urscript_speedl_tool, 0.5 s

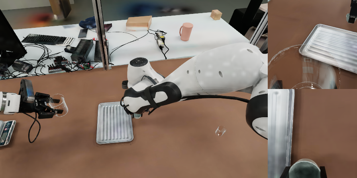R 18 752 511, 0 100 0, 98 0 21, 43. L -352 650 490, 69 61 38, 47 0 -88, 64. Camera 810, 0 73 68, 100 0 0

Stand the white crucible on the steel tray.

speedl(in_tool([-0.033, -0.139, 0.002, 0.01, 0.00, 0.10]), a=5) # right
rq_move(246) # right
speedl(in_tool([0.000, 0.000, 0.000, 0.00, 0.00, 0.00]), a=5) # left
rq_move(185) # left
